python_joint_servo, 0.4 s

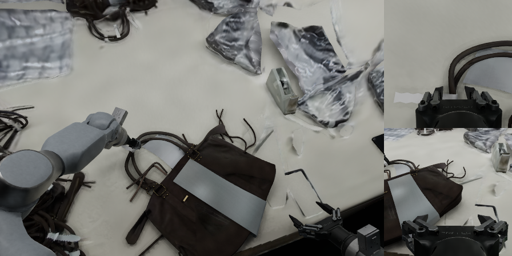R joints -120 73 71 134 20 -33 -38, 297 -341 155, 77 23 -59, 26 -97 -3, 102. L joints -23 -66 108 -53 -111 33 11, 686 186 34, 31 -20 -93, -52 -85 1, 46. Camera 95 44 1008, 54 -9 -83, -16 -99 0
right.servo_j([-2.097, 1.280, 1.234, 2.339, 0.351, -0.578, -0.665])
right.gripper.move(0.102)
left.servo_j([-0.396, -1.144, 1.878, -0.934, -1.940, 0.578, 0.189])
left.gripper.move(0.046)

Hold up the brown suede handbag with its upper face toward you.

left.servo_j([-0.382, -1.186, 1.925, -0.882, -1.979, 0.567, 0.207])
